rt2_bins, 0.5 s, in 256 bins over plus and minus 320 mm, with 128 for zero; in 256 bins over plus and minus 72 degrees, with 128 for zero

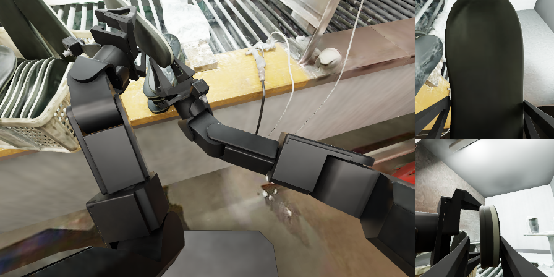R 567 121 232, 54 48 69, 67 -74 -1, 37. L 625 177 256, 97 -25 3, -6 -9 99, 87. Base. Camera 217 23 483, 52 -1 -85, 0 -100 1

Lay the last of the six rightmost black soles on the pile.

0 129 128 130 128 127 128 216 128 128 128 128 128 128 103 128 128 128
